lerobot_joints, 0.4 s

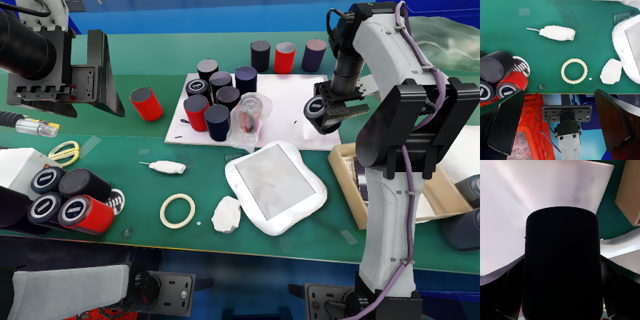R joints 3 143 144 -91 8 85, 468 -199 99, -1 -13 -99, -99 -13 3, 81. L joints 11 85 111 -88 6 9, 273 270 316, 47 -1 -88, 1 -100 2, 87. Camera 45 -6 546, 50 8 -86, 7 -100 -5
{"right_j1.pos": 2.5, "right_j2.pos": 143.3, "right_j3.pos": 143.6, "right_j4.pos": -91.4, "right_j5.pos": 7.6, "right_j6.pos": 85.0, "right_grip.pos": 93, "left_j1.pos": 10.9, "left_j2.pos": 85.5, "left_j3.pos": 111.0, "left_j4.pos": -88.1, "left_j5.pos": 6.0, "left_j6.pos": 8.8, "left_grip.pos": 100}

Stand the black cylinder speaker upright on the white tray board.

{"right_j1.pos": -4.2, "right_j2.pos": 146.9, "right_j3.pos": 147.8, "right_j4.pos": -88.7, "right_j5.pos": -17.9, "right_j6.pos": 84.7, "right_grip.pos": 45, "left_j1.pos": 10.9, "left_j2.pos": 85.5, "left_j3.pos": 111.0, "left_j4.pos": -88.1, "left_j5.pos": 6.0, "left_j6.pos": 8.8, "left_grip.pos": 100}
